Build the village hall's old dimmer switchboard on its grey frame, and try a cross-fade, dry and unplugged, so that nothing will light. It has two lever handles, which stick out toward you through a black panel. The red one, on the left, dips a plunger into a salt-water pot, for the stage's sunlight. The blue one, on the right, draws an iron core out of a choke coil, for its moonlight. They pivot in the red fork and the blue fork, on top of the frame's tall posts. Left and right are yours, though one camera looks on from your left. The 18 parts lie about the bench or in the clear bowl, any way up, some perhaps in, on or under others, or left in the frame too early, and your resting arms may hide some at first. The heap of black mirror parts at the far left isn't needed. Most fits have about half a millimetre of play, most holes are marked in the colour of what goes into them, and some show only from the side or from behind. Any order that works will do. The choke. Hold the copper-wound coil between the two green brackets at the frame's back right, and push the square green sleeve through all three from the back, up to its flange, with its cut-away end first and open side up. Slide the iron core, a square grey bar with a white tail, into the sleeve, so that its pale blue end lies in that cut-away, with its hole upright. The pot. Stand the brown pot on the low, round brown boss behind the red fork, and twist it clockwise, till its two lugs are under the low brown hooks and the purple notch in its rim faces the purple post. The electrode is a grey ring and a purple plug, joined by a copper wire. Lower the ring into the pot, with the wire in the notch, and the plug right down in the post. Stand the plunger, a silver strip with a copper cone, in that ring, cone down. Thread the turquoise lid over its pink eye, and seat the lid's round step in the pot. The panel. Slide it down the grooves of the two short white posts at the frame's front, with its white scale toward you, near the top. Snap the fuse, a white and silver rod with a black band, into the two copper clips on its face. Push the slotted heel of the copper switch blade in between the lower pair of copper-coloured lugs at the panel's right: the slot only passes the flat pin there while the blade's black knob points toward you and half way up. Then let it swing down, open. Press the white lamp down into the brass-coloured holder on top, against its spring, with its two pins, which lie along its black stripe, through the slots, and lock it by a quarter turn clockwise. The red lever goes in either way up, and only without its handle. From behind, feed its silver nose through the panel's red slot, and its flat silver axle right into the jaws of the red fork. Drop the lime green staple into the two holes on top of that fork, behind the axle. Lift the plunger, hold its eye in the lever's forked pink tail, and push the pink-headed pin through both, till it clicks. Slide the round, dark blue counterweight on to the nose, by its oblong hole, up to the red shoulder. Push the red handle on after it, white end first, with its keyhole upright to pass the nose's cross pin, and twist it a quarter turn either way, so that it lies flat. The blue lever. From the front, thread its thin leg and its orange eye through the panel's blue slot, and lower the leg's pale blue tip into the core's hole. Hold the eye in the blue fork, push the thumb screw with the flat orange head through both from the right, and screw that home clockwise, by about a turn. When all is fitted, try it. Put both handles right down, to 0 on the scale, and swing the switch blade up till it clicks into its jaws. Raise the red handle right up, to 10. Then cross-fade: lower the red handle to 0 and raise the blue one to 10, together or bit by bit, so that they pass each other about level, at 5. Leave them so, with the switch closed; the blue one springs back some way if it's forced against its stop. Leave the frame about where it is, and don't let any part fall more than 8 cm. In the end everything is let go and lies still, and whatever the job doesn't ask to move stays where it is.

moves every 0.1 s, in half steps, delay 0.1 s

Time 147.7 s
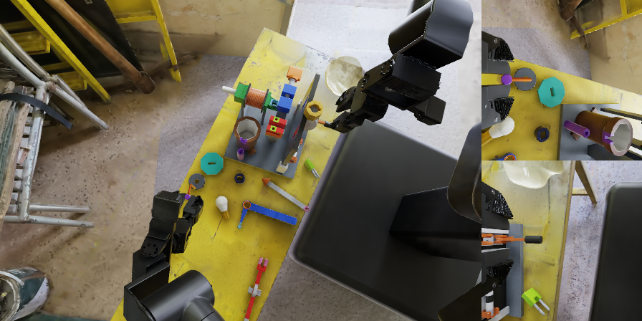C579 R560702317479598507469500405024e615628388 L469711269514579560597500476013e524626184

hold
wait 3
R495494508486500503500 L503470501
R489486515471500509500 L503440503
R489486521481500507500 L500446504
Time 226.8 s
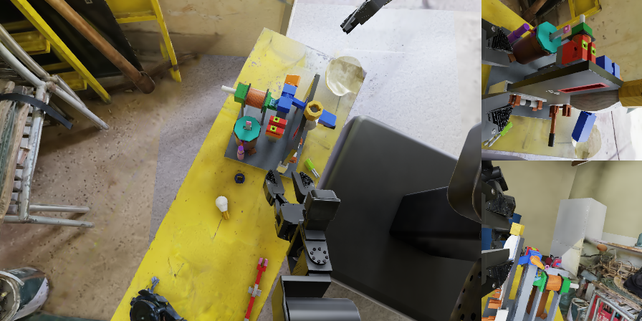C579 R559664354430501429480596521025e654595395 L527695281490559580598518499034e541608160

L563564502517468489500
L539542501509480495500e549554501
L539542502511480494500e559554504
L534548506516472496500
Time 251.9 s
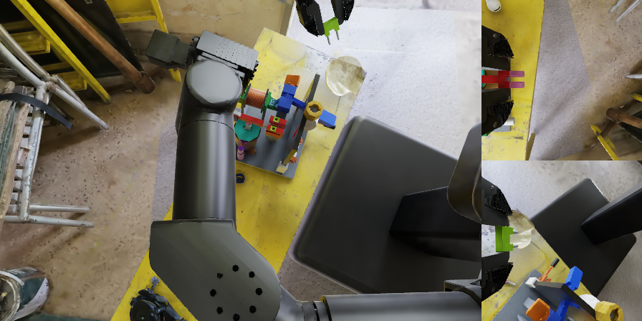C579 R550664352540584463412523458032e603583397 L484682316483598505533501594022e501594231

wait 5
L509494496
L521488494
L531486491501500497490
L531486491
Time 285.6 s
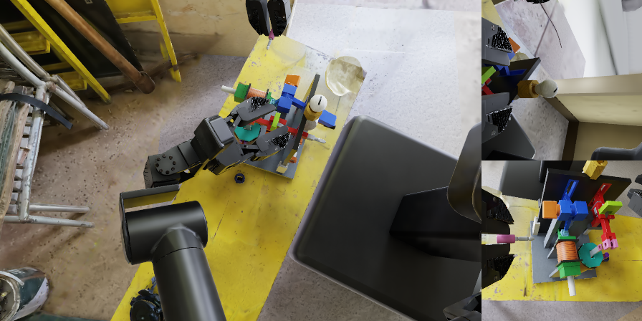C579 R519669352521586453412538530011e586592389 L519658301577536552553507416035e506604200

R493508475497502499490 L468540482507464489500
R483516449 L468544482507464491500
R481520432 L472544483507468491500
R479520431 L475542486505470492500
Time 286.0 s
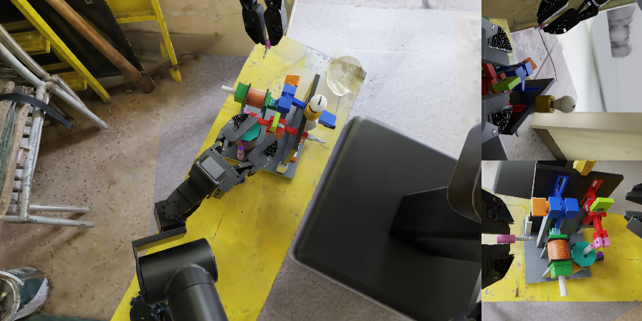C579 R517671346521585452413538530011e583593387 L512665299564528572573508432035e511608191

R483518442 L481536490504476492500
R483518442497502499490 L484540491504476492500
R481520439 L482546496506474493500
R483516442 L486546492504478494500
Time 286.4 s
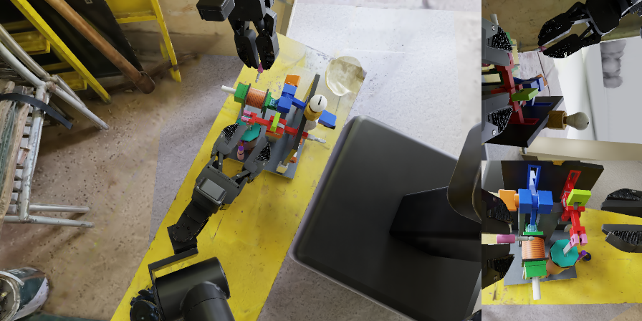C579 R512675332520585451413538531011e576596381 L507674298548521585586507450035e514614189

R487514454 L489550500504478492500
R487512466498502501490 L491552505504478492500
R493510469 L496552506504480494500
R494506479 L499538503503486497500
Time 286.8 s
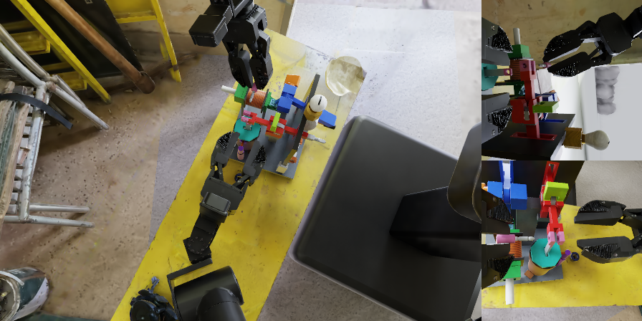C579 R510677325520585451413538531011e572598377 L505682298537517591592505462035e517619189

R498502490 L501530502502490495500
L497524503501490497500
L497522503501492497500
L499518503501494497500
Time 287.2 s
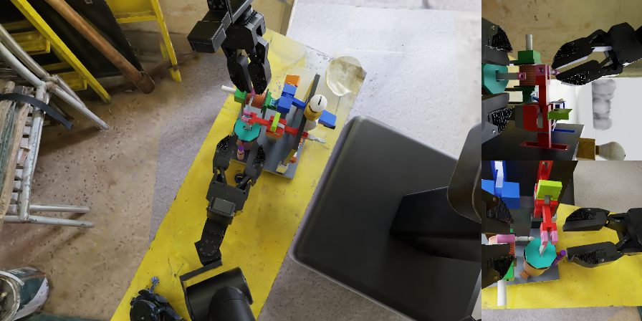C579 R509678323520585451413538531011e571599376 L504688299529515595595503470035e518624191

L499516503501494497500
L499512503
L498510501502496499500
L498508501
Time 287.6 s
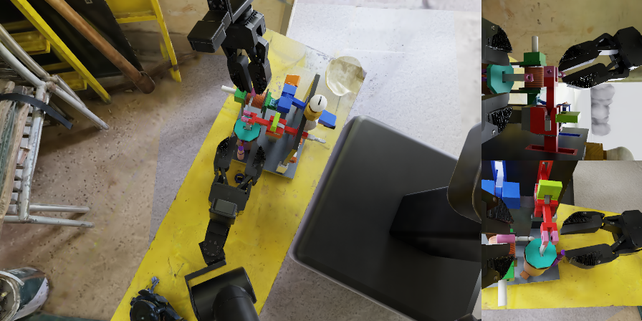C579 R509678323520585450413539531011e571599376 L504691299526514595596502473035e519626192

L498512501502496499500
L499508503
L501504502
hold
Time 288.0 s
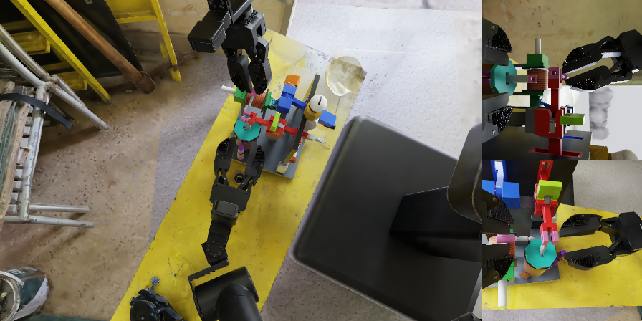C579 R509678323520585450413539531011e571599376 L503693300524513596597502475035e520628193

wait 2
L503502514500498500500
L506504528
L512504532
L508502522
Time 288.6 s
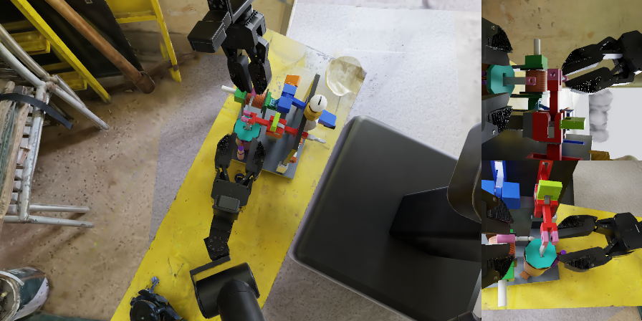C579 R509678323520585450413539531011e571599376 L504693303523513596597502477035e520629194

L506502517
L506504515
L506502515
L502502512
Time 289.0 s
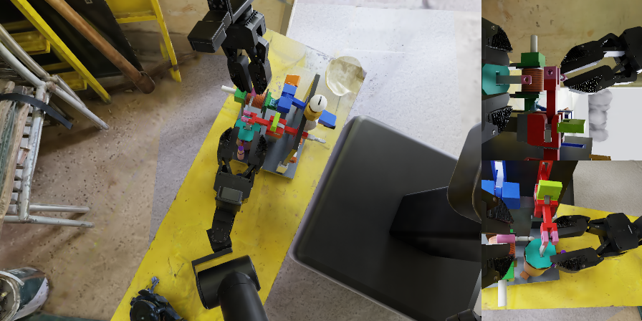C579 R509678323520585450413539531011e571599376 L505693306523513596597502476035e519629196

L502502510
L504502509
L504504509
L503502507
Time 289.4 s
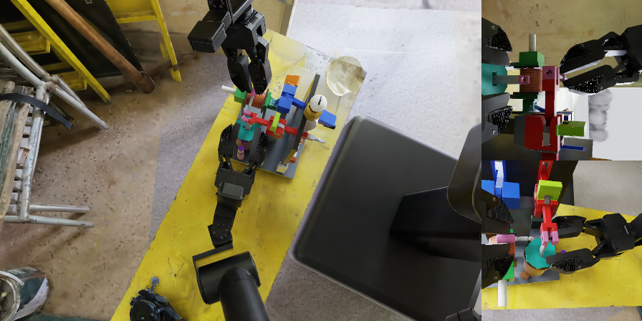C579 R509678323520585450413539531011e571599376 L505693308523513596597502476035e519630197

L501502504498500501465
L500502500498500501465
L500500500500500500474
L499502498500500500490
